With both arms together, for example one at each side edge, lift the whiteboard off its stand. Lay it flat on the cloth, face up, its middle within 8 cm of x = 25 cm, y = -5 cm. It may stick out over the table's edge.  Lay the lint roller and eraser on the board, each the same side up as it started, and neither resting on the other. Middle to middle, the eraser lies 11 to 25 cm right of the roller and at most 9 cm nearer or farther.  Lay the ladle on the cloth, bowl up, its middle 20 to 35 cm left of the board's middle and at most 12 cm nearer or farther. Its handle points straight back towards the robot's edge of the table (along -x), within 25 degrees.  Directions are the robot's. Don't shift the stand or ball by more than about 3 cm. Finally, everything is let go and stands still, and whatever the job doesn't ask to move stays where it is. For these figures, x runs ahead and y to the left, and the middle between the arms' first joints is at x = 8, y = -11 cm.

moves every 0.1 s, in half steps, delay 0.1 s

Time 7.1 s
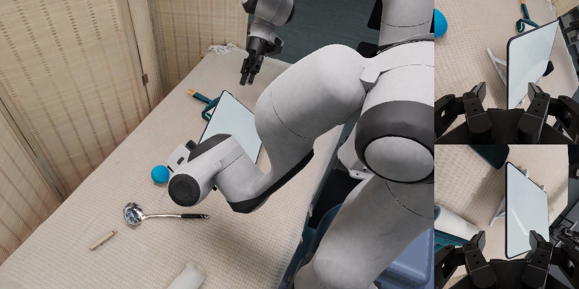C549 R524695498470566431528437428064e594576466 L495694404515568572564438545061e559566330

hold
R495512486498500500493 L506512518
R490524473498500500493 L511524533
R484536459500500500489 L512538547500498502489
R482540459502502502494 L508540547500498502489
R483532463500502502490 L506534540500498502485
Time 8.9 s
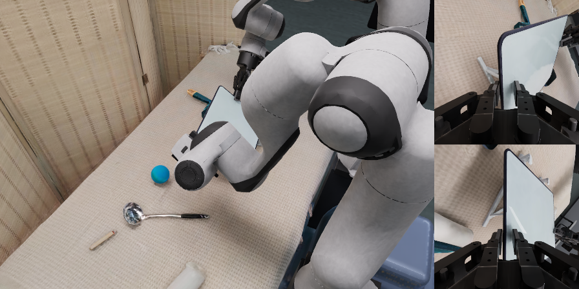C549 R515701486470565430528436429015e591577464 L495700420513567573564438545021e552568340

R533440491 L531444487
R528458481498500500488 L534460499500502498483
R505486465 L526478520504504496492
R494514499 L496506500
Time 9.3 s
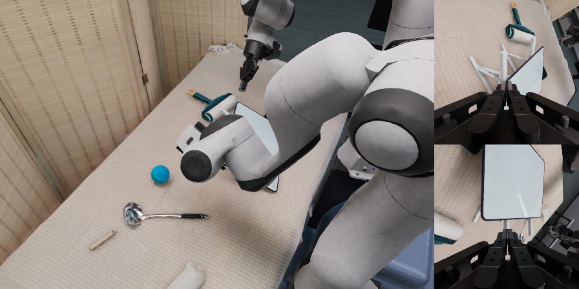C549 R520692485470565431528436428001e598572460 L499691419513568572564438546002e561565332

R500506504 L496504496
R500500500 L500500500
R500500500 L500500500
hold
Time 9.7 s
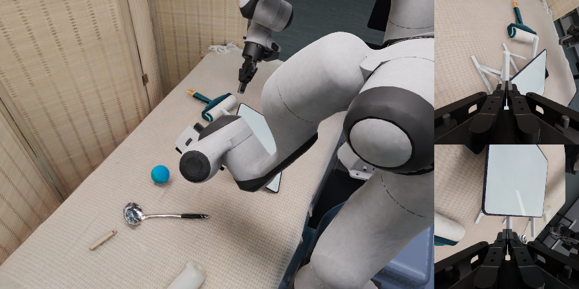C549 R519693485470565430528436428001e597572461 L499692418514568572564438546002e560566333

hold
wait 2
R515512507500500496514 L511510489500498496514
R529520511499498492509 L524522478499498494509
R542526516499498490519 L533530469499498492521
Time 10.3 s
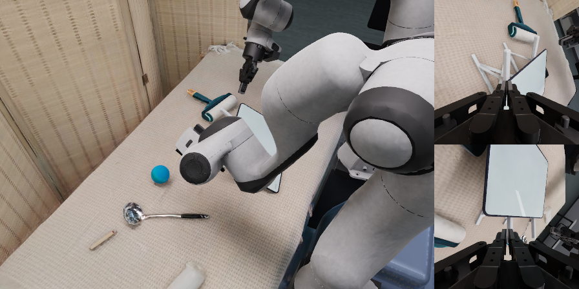C549 R521694486471566430527436428009e597573461 L500693416514568572562437547004e560566333

R542524516499498492510 L533526469499498492517
R542524516499496492521 L533524469499500492524
R543524514499496490512 L533526469499500492519
R525514508499498494510 L518514482499498494510
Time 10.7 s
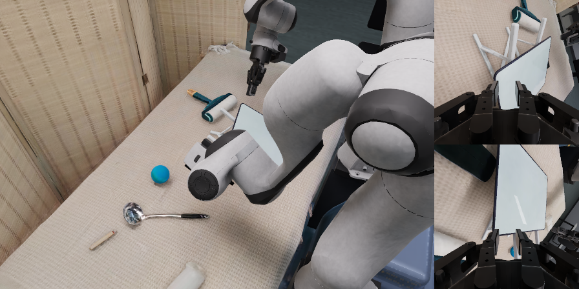C549 R530700489476567430524434429030e596574464 L507699410518568572558434548030e560566332

R521510506499498494513 L515512485500498496513
R523512506499498494512 L519514486500500496512
R525516510499498494508 L524518480499500494509
R521512510500498496508 L517514484502498496509
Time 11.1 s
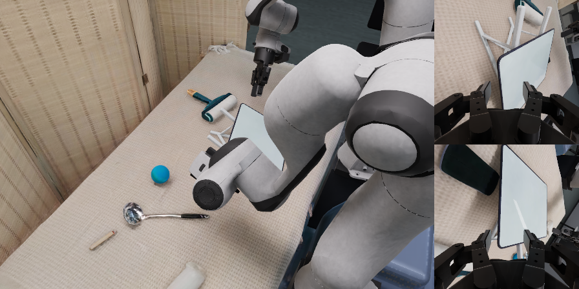C549 R535703491480568429522433429048e595575465 L511703406520567571555432549048e560566332

R516508505500498496508 L509510489502498496508
R512506505500498496506 L511510491500500498506
R512506503 L509510491500500498500
R508504503 L505506493
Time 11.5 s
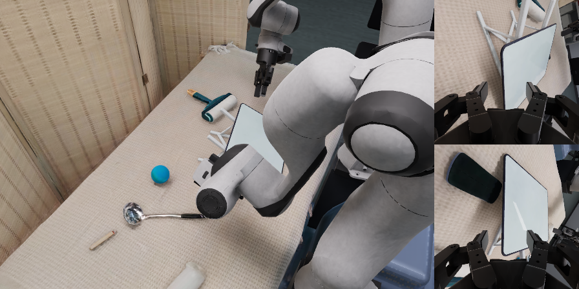C549 R538705492483568429520432430056e594576466 L514705404521567572553431549056e559566332

R508502503500500498500 L505506493500500498504
R510504503 L507506493
R512506503498498496500 L509508491500500498500
R508504501 L505504493
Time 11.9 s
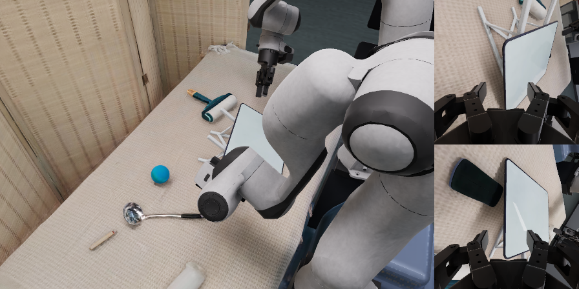C549 R540706493483568429520432430056e594576467 L515706402522566571552430549060e559566333

hold
hold
hold
hold
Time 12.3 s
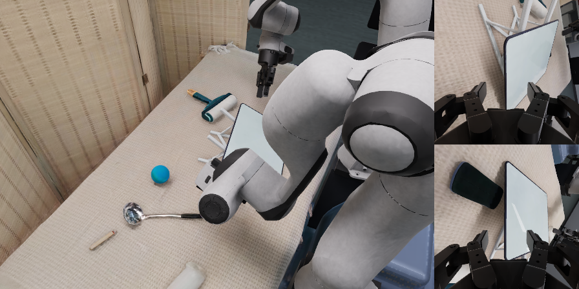C549 R540706493484568428520431430056e593576468 L516707402522566572552430549060e558566333

hold
R497512486 L503512516500500498495
R494524474 L509524529498500498495
R489538463502502500492 L512538541498502498490
R489540463502502500492 L510538541498500500493
R491534467500502500490 L505532534500500500490
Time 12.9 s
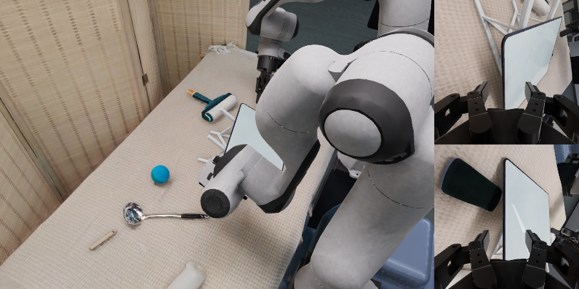C549 R539711488485568428519431430051e592577467 L518712408524566571551429549051e553567339

R492530473500502500495 L506528528500500502495
R492524481500500500460 L506520522500500500460
R495520484502500500460 L505516516498498500460
R495510494500500502461 L501508508498500500460
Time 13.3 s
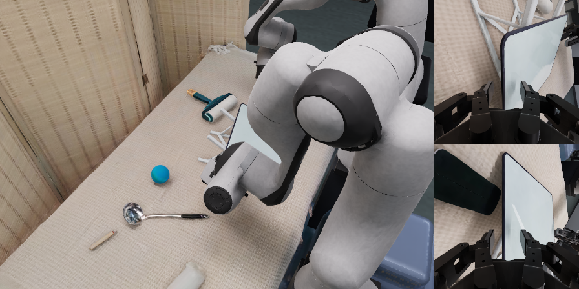C549 R538716482485568428519431430029e589578467 L519717414524566571550429549031e548570346

R498504498500502502472 L498504502500500502470
R498502500500502500482 L500502498500500500479
R498500500500500500485 L498502498498498500480
R502484498500500500485 L502484496498498500480
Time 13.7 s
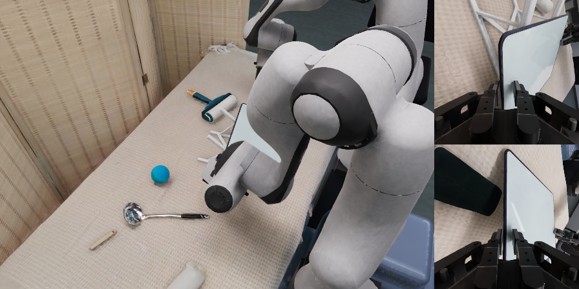C549 R538717482484568428519431430015e590578466 L520717414524566571551429548020e549570345

R506468497500500500485 L508468495498498500480
R516448495 L515448493
R522442494 L519442492
R514466495 L512466495
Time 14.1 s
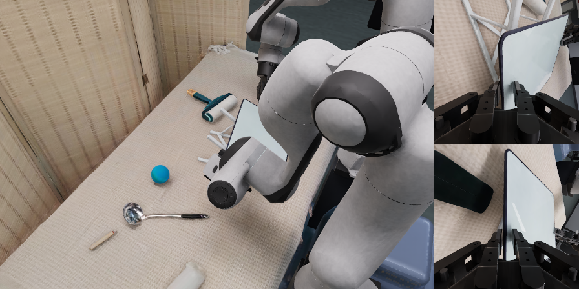C549 R540710481484568428519431430015e594575464 L521710413523566571551429549020e554568341

R504490498 L504490498
R500508500 L498506500
R498504500 L498504500
hold
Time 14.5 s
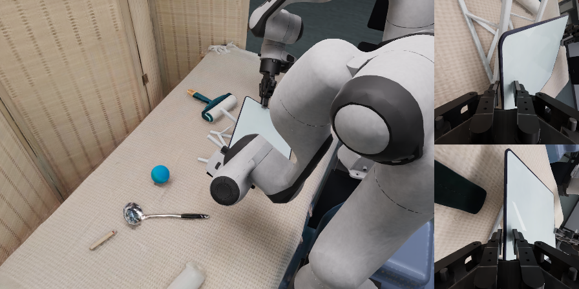C549 R541707481484568428519431431015e597573462 L523707413523566571551429549020e559566337

hold
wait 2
R518504480498504496490 L509504483497504494490
R537510463495508490490 L517506466495508490490
R548514448495510488490 L524506454495510486490
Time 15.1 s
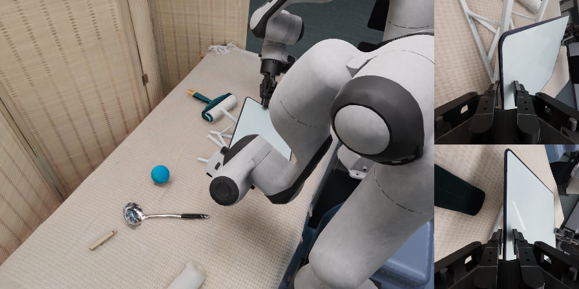C549 R544708477485567428514429431015e598572461 L524708410527567569550429549020e558566336

R544510450495510488490 L522504456495510486490
R542512452495510486490 L518504458493510487490
R542514452493510487490 L519506460493510485490
R540514450493510487490 L516508458493510485490
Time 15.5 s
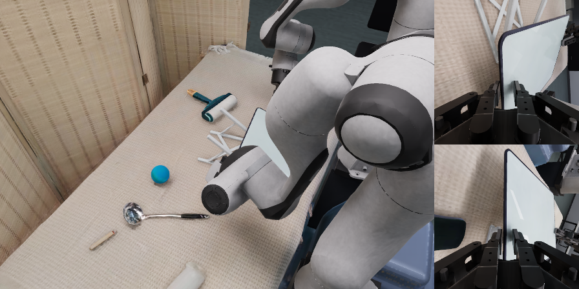C549 R554711467486565426502425434015e602570459 L529710401538567563547427549020e557566335

R540512448493510485490 L514510459494510482490
R540512448493512485490 L510510459492512483490
R538512448493512485490 L508510459492512483490
R533514445495510488490 L510510455493510487490
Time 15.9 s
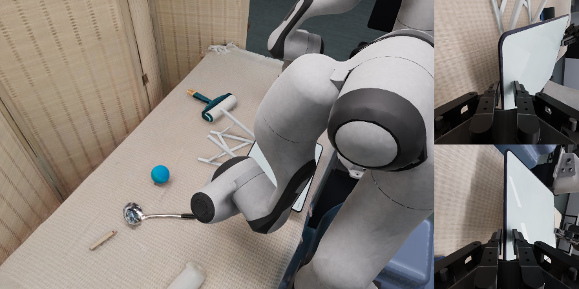C549 R562714456487562423488422439015e605569457 L532712393551565556543424550020e553567335

R527512441497506492490 L513510447495506490490
R520512436497506492490 L507510441497506490490
R516512436495506490490 L501512442497506488490
R502516438495508488490 L483516445495508486490
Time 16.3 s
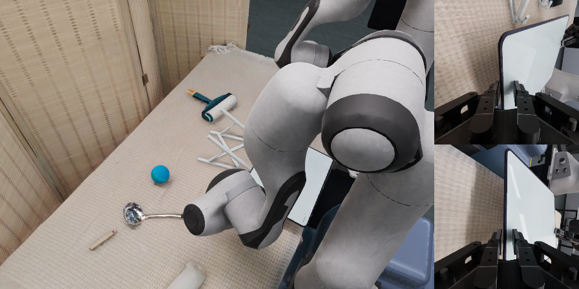C549 R567716444487561422481421442015e605569454 L533714383557564552540423550020e549568335

R492518438495508488490 L473518448493510487490
R491530441493510487490 L468528453493510485490
R493538444493510487490 L472536456493510485490
R494546460495506492490 L481544468495506490490
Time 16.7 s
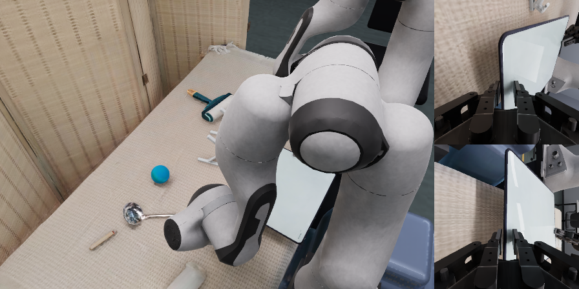C549 R566720432487559420470421447015e600570453 L528719372566560545536422551020e538572339

R490548477 L488542477
R493528491 L497524486
R498522496 L499518494
R498520500 L498518498
